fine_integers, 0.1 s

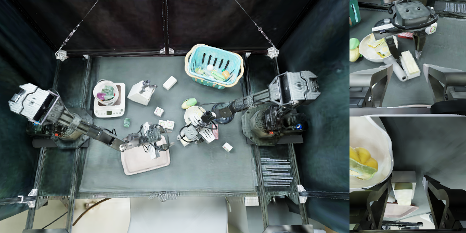R -54 -124 15, -28 39 -88, -82 -57 1, 50. L -78 -17 127, 21 -86 -46, -97 -24 -1, 45. Camera -271 -30 1015, 31 -1 -95, -1 -100 0
-5376,-12363,1501,-25188,13279,6544,5012,-7766,-1709,12651,17644,-13944,10791,4533

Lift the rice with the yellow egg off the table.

-5270,-12082,1576,-25065,13309,6441,792,-7760,-1702,12641,17653,-13939,10787,4450
